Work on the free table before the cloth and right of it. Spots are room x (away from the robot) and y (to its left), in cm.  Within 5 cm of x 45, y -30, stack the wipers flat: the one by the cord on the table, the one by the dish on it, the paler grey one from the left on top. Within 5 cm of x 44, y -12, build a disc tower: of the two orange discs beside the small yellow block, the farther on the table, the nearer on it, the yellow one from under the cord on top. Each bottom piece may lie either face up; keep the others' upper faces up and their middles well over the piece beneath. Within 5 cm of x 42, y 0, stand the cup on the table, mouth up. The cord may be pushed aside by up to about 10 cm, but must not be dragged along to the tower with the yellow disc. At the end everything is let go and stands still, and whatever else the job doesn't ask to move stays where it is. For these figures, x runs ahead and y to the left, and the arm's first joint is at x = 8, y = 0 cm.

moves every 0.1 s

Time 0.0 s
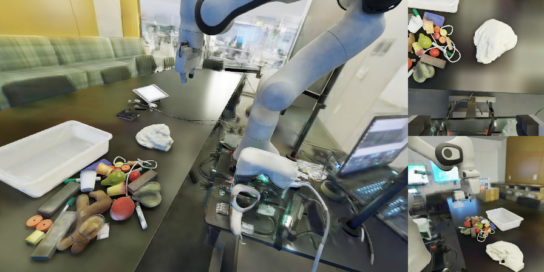C532 R491546418500600501524499597078e602461387

R496510495500496500500
R493520490500491500500
R489532485500486500500
R486543481500482499500
R484549479500481498500
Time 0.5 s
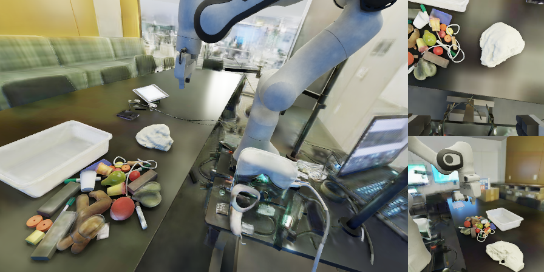C532 R488552415498600502513499599078e599460389

R483551478499480498500
R483550479499480498500
R483549479499480498500
R484549479499480498481
R484549479499480498481
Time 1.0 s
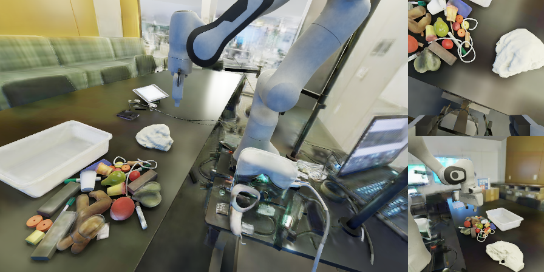C532 R482567407498600501489499599057e584456394

R484549478499480498493
R484549478499480498510
R484550478499481498500
R483549478499481498500
R481549478499481498500
